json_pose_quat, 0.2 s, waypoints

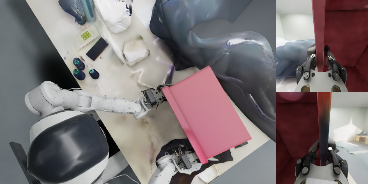R 520 -329 363, 86 -4 51, -4 -100 0, 11. L 535 21 368, 86 -3 51, -4 -100 0, 11. Camera 289 -59 1477, 7 14 -99, 86 -51 -1
{"right": {"position": [0.520, -0.329, 0.363], "rotation": [0.016, 0.494, -0.011, 0.869], "gripper": 0.011}, "left": {"position": [0.535, 0.021, 0.368], "rotation": [0.015, 0.493, -0.010, 0.870], "gripper": 0.011}}

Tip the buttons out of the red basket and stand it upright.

{"right": {"position": [0.535, -0.331, 0.402], "rotation": [0.024, 0.549, -0.014, 0.835], "gripper": 0.000}, "left": {"position": [0.555, 0.022, 0.402], "rotation": [0.023, 0.547, -0.014, 0.837], "gripper": 0.000}}
